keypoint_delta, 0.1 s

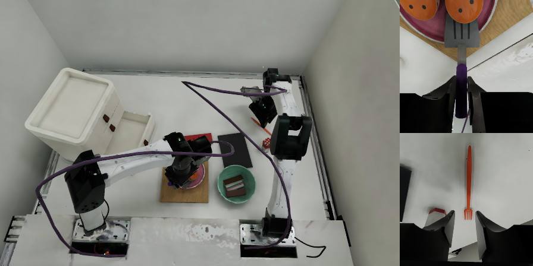R 307 898 535, -1 100 3, 78 -1 63, 31. L -73 844 243, -1 100 0, 71 0 -71, 16. Camera 963, 2 88 47, 100 -2 0

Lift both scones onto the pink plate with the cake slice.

R500500500496500497503500503 L500498500483500506506500483
